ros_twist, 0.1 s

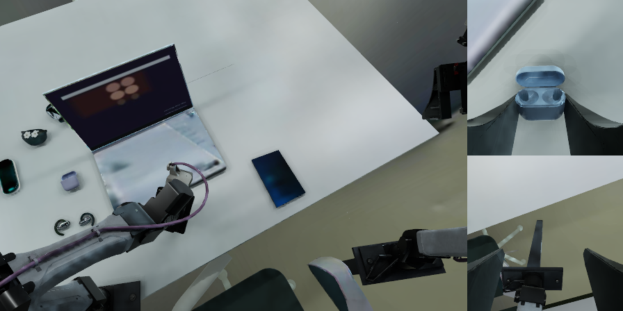R 269 -441 315, 47 0 -88, 1 -100 0, 87. L 190 191 24, 42 -18 -89, -41 -91 -1, 46. Camera -5 54 835, 40 -6 -91, -14 -99 0

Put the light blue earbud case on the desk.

right_twist: {linear: {x: 0.000, y: 0.000, z: 0.000}, angular: {x: 0.00, y: 0.00, z: 0.00}}
right_gripper: {position: 0.087}
left_twist: {linear: {x: 0.003, y: 0.001, z: 0.001}, angular: {x: 0.02, y: -0.02, z: 0.02}}
left_gripper: {position: 0.032}
